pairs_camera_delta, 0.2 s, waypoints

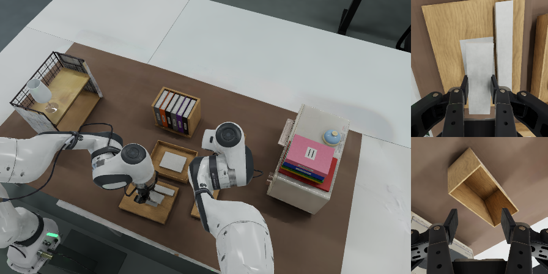R 97 52 1121, 11 18 98, -55 -81 21, 55. L -217 220 1160, -2 50 87, 43 -78 46, 33. Camera 1189, 0 -50 -87

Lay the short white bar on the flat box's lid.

R: position x=+0 y=+0 z=+0 grip=+1 | L: position x=-18 y=+29 z=-4 rotation rx=-0.5 ry=-0.8 rz=-3.5 grip=-33
